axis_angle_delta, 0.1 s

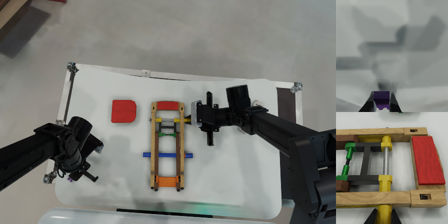R 370 -58 15, -3 83 -56, 100 4 0, 14. L 181 294 22, -32 19 -93, -51 -86 -1, 14. Camera 226 3 759, 22 1 -98, 7 -100 0

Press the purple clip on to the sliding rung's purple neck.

right position: 0.0 0.0 0.0; rotation: 0.07 -0.74 0.67 0.2; gripper: 0.0
left position: 0.6 -0.8 1.6; rotation: -0.80 -0.39 -0.46 3.7; gripper: 0.0
